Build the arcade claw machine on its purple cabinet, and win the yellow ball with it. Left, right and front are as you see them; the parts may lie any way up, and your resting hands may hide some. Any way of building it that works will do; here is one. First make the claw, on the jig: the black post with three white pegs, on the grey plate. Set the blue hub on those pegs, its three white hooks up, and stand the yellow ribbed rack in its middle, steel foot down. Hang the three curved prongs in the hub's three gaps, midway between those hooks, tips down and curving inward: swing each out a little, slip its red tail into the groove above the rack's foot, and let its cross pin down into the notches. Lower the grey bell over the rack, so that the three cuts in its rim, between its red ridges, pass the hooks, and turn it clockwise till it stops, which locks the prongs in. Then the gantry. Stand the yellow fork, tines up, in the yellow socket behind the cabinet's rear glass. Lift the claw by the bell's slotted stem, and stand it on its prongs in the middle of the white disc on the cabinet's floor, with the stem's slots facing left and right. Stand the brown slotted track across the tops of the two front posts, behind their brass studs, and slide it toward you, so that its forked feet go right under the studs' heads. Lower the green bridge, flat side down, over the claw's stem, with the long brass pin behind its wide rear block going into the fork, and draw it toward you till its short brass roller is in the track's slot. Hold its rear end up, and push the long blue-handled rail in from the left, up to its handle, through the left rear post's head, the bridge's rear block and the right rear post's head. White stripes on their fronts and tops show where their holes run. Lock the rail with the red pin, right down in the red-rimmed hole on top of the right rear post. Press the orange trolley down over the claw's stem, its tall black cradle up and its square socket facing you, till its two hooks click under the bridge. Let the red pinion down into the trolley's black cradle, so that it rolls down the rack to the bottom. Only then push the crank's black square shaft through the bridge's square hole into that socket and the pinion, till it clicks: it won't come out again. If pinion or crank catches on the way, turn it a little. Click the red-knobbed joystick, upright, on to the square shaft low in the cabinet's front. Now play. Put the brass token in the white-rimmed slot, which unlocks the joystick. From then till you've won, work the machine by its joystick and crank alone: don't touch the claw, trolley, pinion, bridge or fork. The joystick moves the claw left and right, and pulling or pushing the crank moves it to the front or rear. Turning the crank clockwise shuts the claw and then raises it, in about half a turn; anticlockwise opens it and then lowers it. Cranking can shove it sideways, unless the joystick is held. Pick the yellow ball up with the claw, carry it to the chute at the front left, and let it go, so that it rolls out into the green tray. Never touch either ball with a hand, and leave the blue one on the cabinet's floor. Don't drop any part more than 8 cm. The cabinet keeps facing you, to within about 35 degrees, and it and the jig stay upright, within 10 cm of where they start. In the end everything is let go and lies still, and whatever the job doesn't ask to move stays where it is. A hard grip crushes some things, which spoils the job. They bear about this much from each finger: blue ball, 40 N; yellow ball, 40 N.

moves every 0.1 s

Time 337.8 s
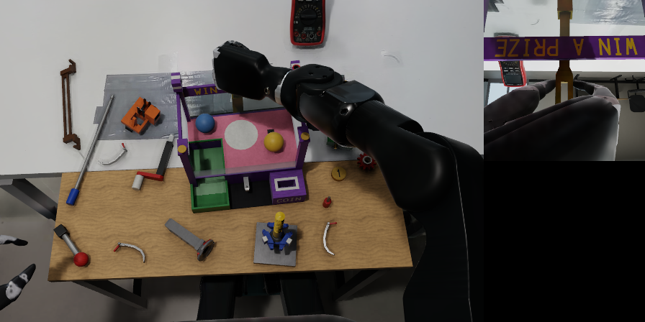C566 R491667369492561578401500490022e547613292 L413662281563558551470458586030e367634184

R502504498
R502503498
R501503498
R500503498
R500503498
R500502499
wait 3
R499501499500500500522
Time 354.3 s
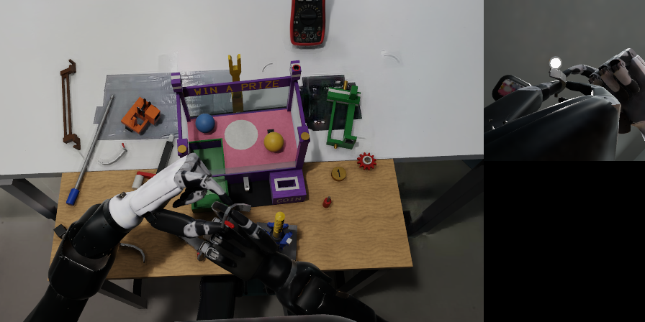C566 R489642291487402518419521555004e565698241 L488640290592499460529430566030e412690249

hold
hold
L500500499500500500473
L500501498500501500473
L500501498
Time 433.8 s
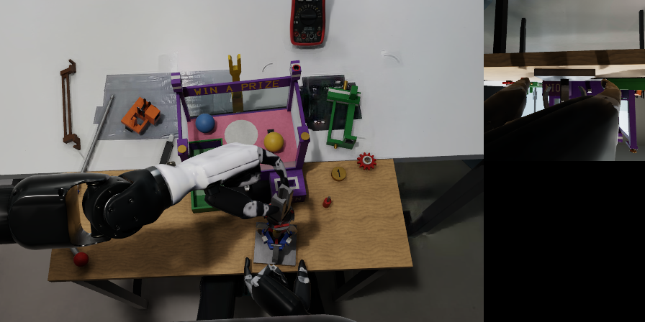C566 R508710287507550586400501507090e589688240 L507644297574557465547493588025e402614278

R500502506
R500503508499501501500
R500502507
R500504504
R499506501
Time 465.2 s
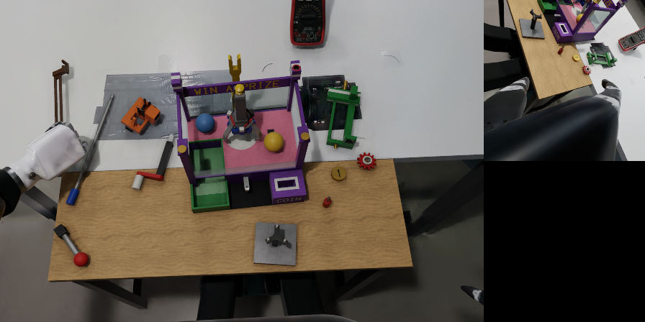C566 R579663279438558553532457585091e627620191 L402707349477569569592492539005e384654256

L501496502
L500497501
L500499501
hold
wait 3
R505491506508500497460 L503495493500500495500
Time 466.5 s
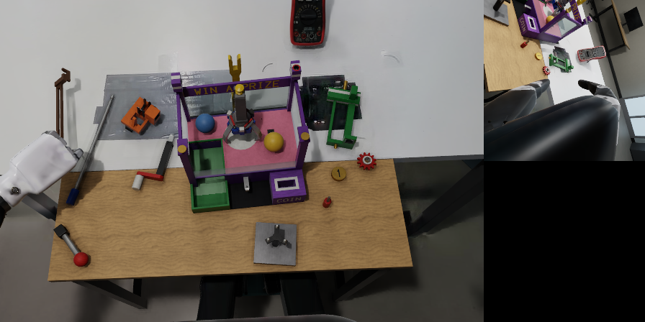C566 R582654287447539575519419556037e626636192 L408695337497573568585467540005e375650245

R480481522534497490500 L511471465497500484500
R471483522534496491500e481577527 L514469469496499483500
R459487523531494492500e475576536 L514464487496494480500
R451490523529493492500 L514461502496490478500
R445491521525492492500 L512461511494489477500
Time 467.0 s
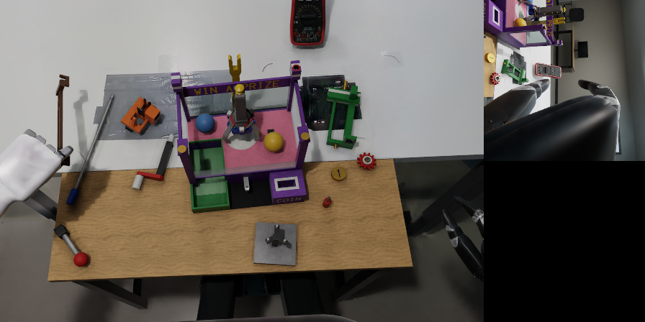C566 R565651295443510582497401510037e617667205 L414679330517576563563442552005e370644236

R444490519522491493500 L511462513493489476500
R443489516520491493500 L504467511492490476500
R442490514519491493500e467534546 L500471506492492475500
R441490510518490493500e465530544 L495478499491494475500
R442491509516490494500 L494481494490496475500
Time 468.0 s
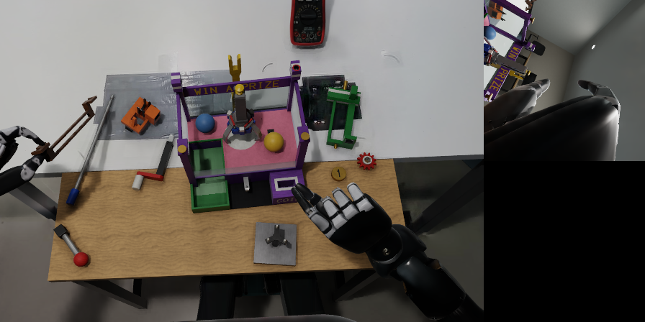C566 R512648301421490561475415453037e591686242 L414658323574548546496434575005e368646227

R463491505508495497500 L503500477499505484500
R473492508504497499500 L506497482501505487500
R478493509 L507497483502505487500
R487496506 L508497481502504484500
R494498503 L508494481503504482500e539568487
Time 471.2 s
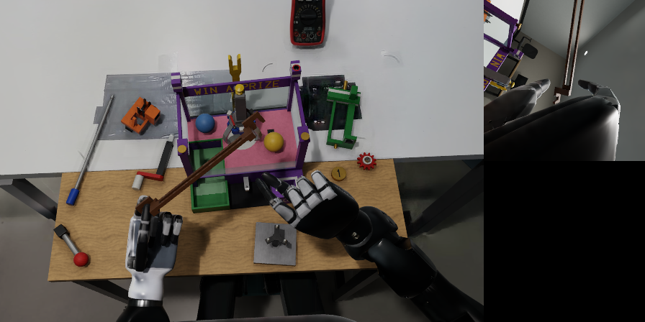C566 R501645304419488557476418448037e583686251 L460657299526414544489542590005e452708201

L528514492487510489500
L522510493490508491500
L518507495492506493500e494500495
L516506495493505495500e486501499
L509503497497504498500
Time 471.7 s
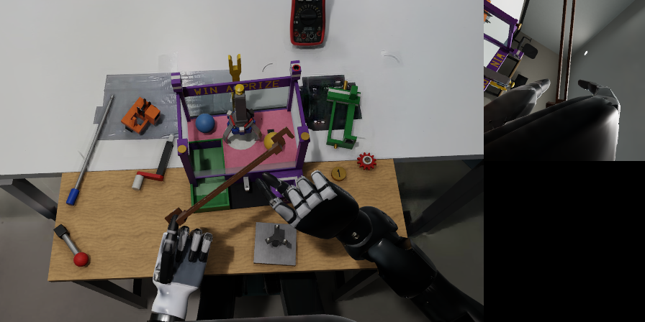C566 R501645304419488557476418448037e583686251 L468662297520418554505556583005e451708197

L504500498
hold
hold
hold
hold
R496500502
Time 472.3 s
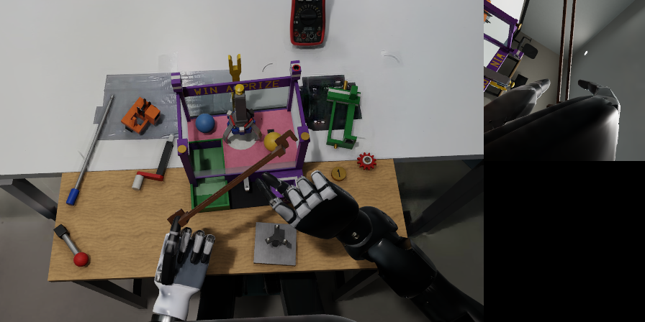C566 R501646304419488557476418448037e583686251 L469662296521418554507556583005e450708197

R492500504
R494499503
R494498503
R494499504501501501500
R493499504
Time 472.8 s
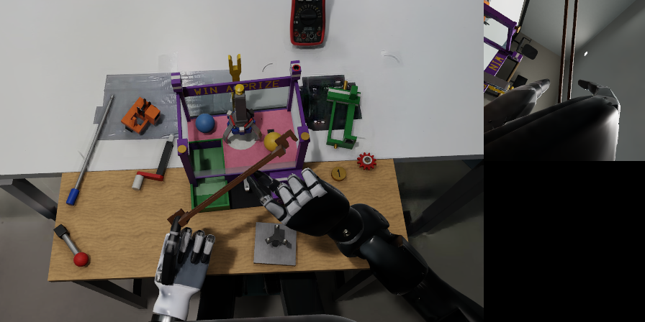C566 R498646305419488557476418448037e580686253 L469662296521418554507556583005e450708197

R493498504
R494497504
R494497504500502501500
R497498503
R499499502
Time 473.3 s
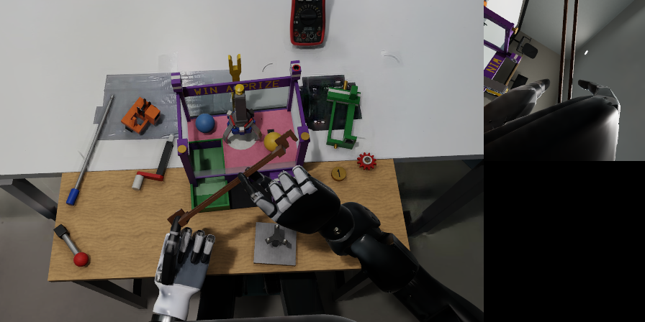C566 R495646306419487558476418448037e577687254 L469662296521418554507556583005e450708197

R500499502
R501498501
R501498501
R501498501
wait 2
R501501501500500500465
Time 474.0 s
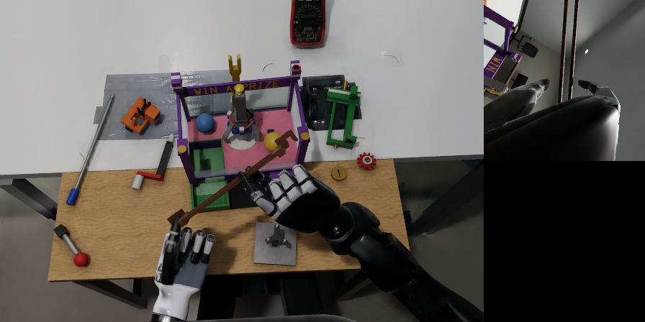C566 R495646307420487558476418448026e577687254 L469662296521418554507556583005e450708197

R501502501500500500465
R501502500500500500489
R501502501500500500489
R501502501500500500489
R501502501
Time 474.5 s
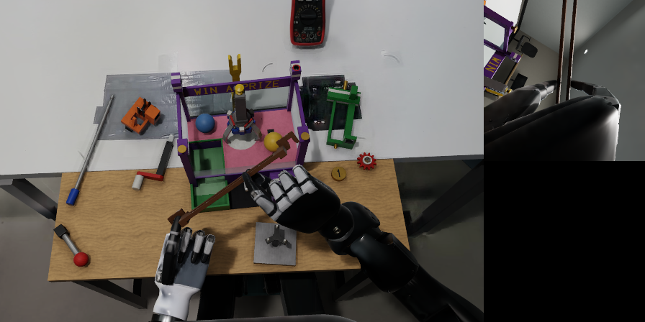C566 R495646307420487558476418448016e577687254 L469662296521418554507556582005e450708197

hold
hold
L501499500500500500523
L502498499500500500523
L501498499500500500514
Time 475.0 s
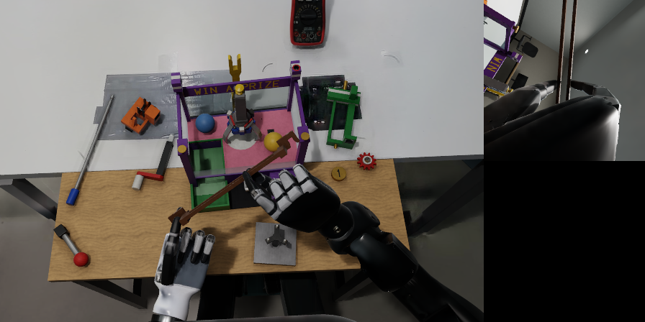C566 R495646307420487558476418449016e577687254 L469662296521418554507556583017e449708197

L501500500500500500505e493501502
L495501500e485501503
L489501500
L484502501
L482503501
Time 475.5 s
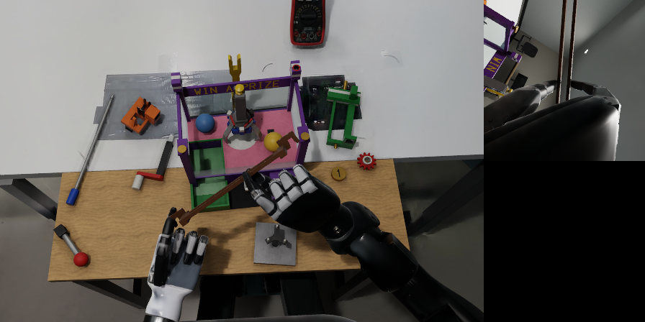C566 R495646307420487558476418448016e577687254 L466661296520418553508555583018e444708197

L484503501
L487502500
L490502500
L491502500
L492503500
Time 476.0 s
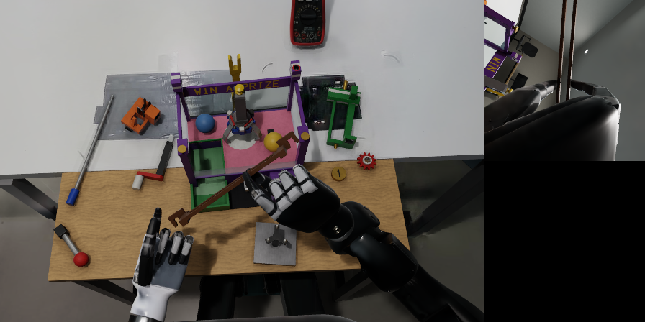C566 R495646307420487558476418448016e577687254 L461662296520418553508555583018e439708197

L491502500e487499500
L491503501e487499500
L495503501
L498502500
L499502500
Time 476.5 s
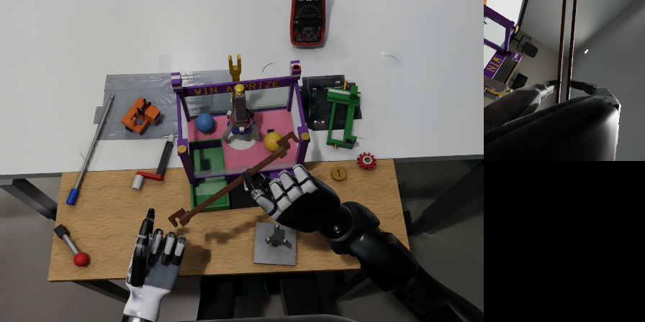C566 R495646307420487558476418448016e577687254 L458662296521418553508555583018e435707197

L499502501
L499502501
L499502501
L500502500
hold
R502503510496505502490 L503509507499499509515
R505506519492509503490 L506517513498498518515
R507509529486515506490 L506524518498496528509
R508509534482518509490 L504527520499495533500
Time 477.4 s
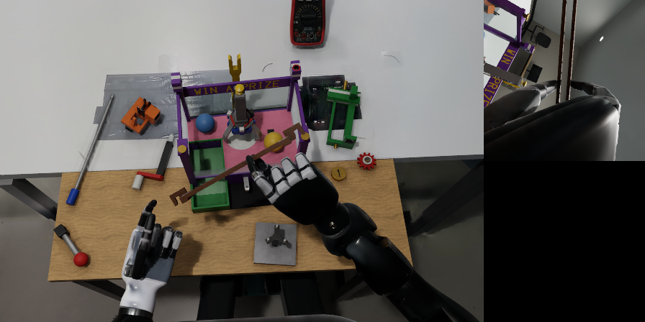C566 R497649316430492571472411463016e573690252 L458668300539427556486556582029e430707200

R508510536478519511490 L499525520501494535500
R507510536476518512490 L495521519503493535500e469493519
R506509536474517513490 L490515517506493535500e467491518
R505508536473515514490e449511496 L487510515509493534500
R502513524481509511490e455510492 L483505513512493533500
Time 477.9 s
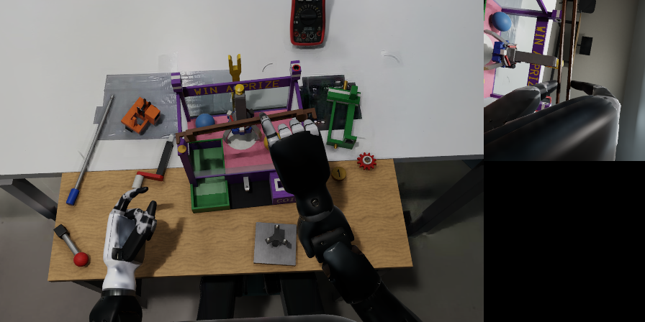C566 R502655334454517587481402509016e559695249 L454676308566454560450532580029e418704207

R499519513489505509490 L482502511513494533500
R496525505494502504490 L481497509515495532500
R498523501497501502490 L481494507517496532500
R499513499e488505490 L482491504518498531500
R500506500e488504492 L484490502519499531500
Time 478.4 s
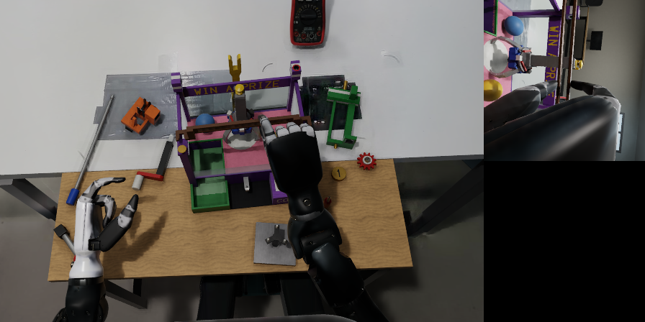C566 R501663337457522587489403519016e550698244 L445673311581482556441471575029e403697212

L487489499520501531500
R498500499 L489489497520502530500
L491492494519504530500
L493493493519505530500
L495497494515505524500
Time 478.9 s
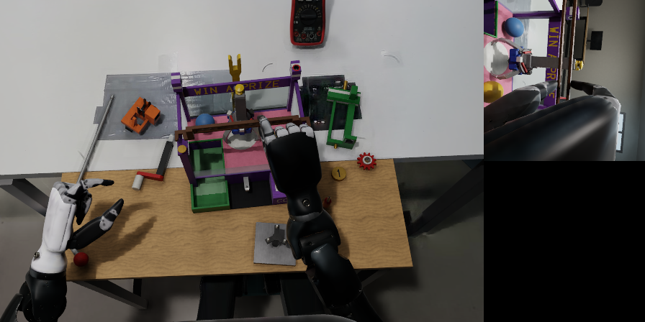C566 R501663337456522587489403520016e548699243 L441669308586508550473424560029e390686217

L496499495512504518500
L499503494510505518500
Re494501497 L500504494509506519500
Re494501497 L500507492513507524500
L500510490516509529500
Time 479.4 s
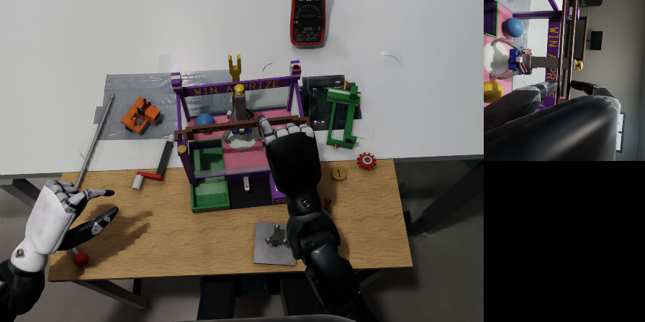C566 R501663337456522587490402519016e547699243 L440671304584529545508410543029e376667225

L498514493516510531500e485460519
L496516495516509531500
L495519499516508530500
L494521501516508529500
L489522505517507529500e496475516
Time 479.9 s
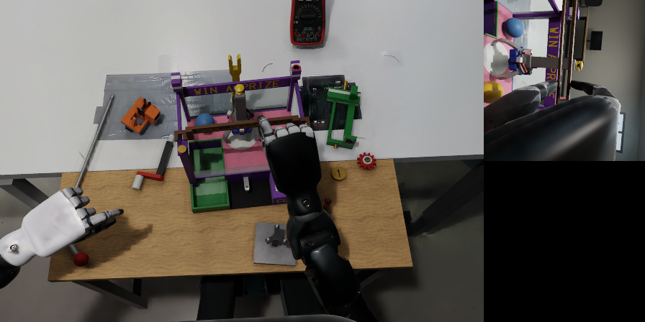C566 R501663337456522587490402519016e546699243 L439681301566560545561422514029e371654231

L485522508518507530500e497472516
L478521513518507532500
L475518516518506531500
L469515520518505530500
L466513522518504531500
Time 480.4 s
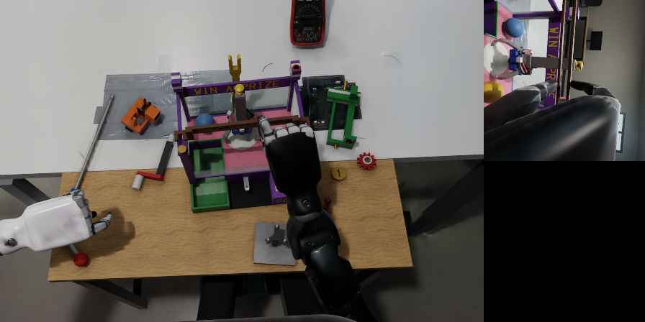C566 R501663337456522587489402519016e546699243 L427692307534573559593467487029e370643237

L462508525518504530500e499475511
L461504525517504528500e500474510
L465500522514503524500
L473498519511502518500
L480497514508502513500
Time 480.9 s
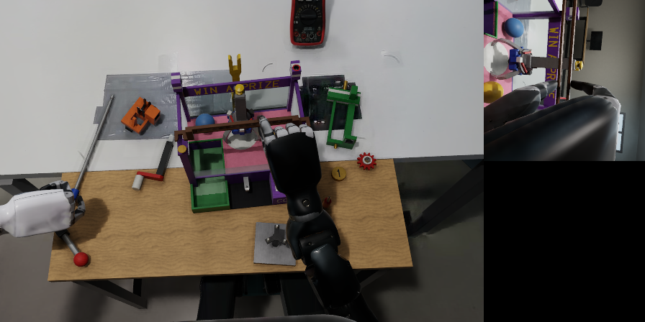C566 R501663337456522587489402519016e546699243 L411694316509566574597511479030e370635240

L484498511506501510500
L491498506504500506500
L496499502e500494502
hold
hold
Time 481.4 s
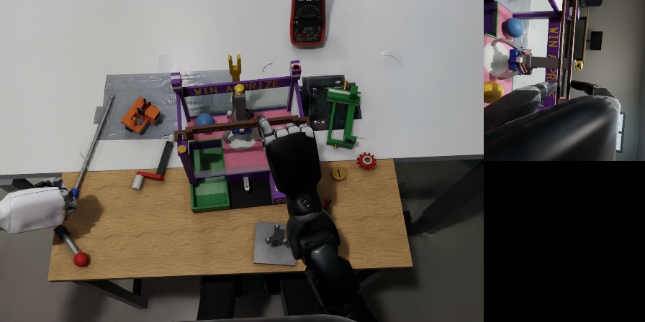C566 R501663337456522587489402519016e546699243 L407694318504564577596519479030e370633241

hold
hold
hold
R500503500
R500506499501500500490
R500506499
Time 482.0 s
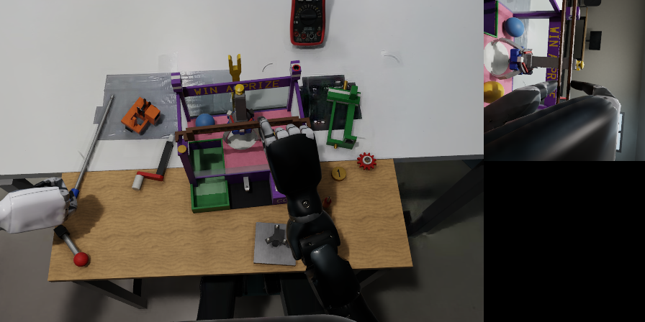C566 R501664337456521587490402519016e546699242 L407694318504564577596520479030e370633241

R499506500
R499505500
R499505499
R499505499
R499505499
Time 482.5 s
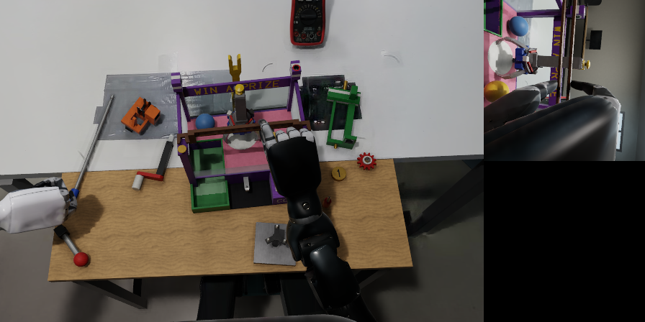C566 R501667337457521588490402519016e546699242 L407694318504564577596520479030e370633241

R499505500
R499504500
R499502500
R499502499
R499502499
R499502500
hold
hold
hold
R500500500
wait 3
R500499498
R499499495501500500490
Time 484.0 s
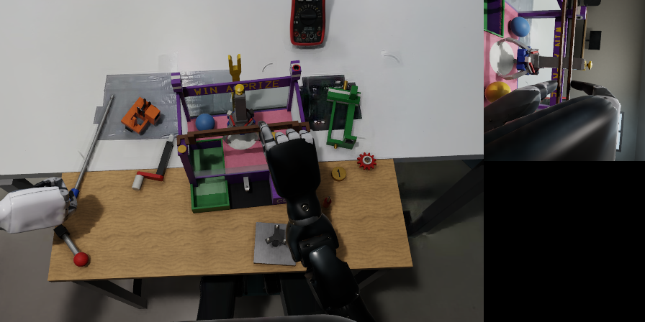C566 R501667336456521588490402518016e546700241 L407694318504563577596520479030e370633241

R499499494
R500499494
R502500494
R502500494
R502500493
